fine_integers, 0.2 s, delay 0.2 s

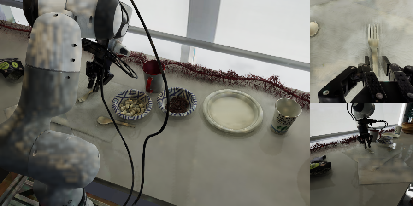R 480 193 27, -57 18 -80, 33 94 -2, 29. Camera -268 -374 912, 63 25 -73, 37 -93 0
47962,19348,2695,-4248,-24699,-1071,2887

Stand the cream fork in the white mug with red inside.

48503,19355,2161,-4094,-25011,-1269,2935
